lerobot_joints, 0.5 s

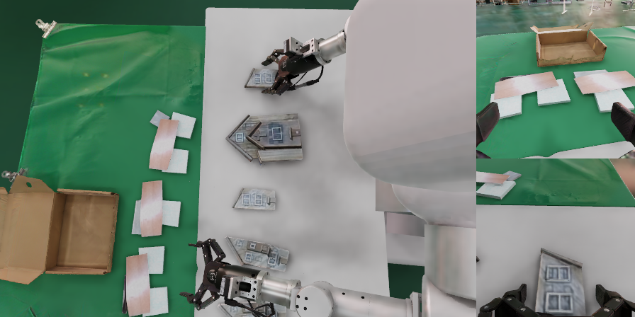R joints -14 35 -92 86 -56 4 177, 234 -363 2, 65 5 -76, 7 -100 0, 98. L joints -3 -15 90 -93 -101 0 1, 423 262 116, 90 -4 -44, -6 -100 -4, 119. Camera 279 105 990, 2 -18 -98, -100 -9 0
{"right_j1.pos": -13.8, "right_j2.pos": 34.8, "right_j3.pos": -92.0, "right_j4.pos": 86.0, "right_j5.pos": -55.6, "right_j6.pos": 4.2, "right_j7.pos": 176.9, "right_grip.pos": 82, "left_j1.pos": -2.9, "left_j2.pos": -15.5, "left_j3.pos": 90.2, "left_j4.pos": -93.4, "left_j5.pos": -100.8, "left_j6.pos": 0.4, "left_j7.pos": 0.6, "left_grip.pos": 100}

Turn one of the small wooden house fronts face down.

{"right_j1.pos": -16.3, "right_j2.pos": 37.1, "right_j3.pos": -92.8, "right_j4.pos": 89.5, "right_j5.pos": -53.4, "right_j6.pos": 1.6, "right_j7.pos": 177.0, "right_grip.pos": 48, "left_j1.pos": -2.9, "left_j2.pos": -15.5, "left_j3.pos": 90.2, "left_j4.pos": -93.4, "left_j5.pos": -100.8, "left_j6.pos": 0.4, "left_j7.pos": 0.6, "left_grip.pos": 100}
